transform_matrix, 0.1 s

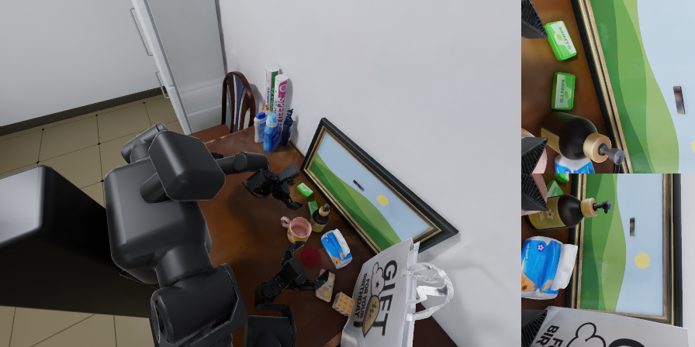R 373 -233 189, 95 11 -28, 12 -99 -1, 108. L 464 16 165, 71 -21 -67, -30 -95 -1, 108. Camera 89 -313 949, 29 53 -80, 88 -47 0
right matrix: 0.282 0.116 0.952 0.373 0.022 -0.993 0.114 -0.233 0.959 -0.011 -0.283 0.189; gripper: 0.108
left matrix: 0.638 -0.297 0.710 0.464 -0.208 -0.955 -0.212 0.016 0.741 -0.012 -0.671 0.165; gripper: 0.108

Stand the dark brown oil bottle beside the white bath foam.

right matrix: 0.283 0.116 0.952 0.373 0.024 -0.993 0.114 -0.233 0.959 -0.010 -0.283 0.189
left matrix: 0.642 -0.298 0.707 0.461 -0.202 -0.955 -0.219 -0.015 0.740 -0.003 -0.673 0.153
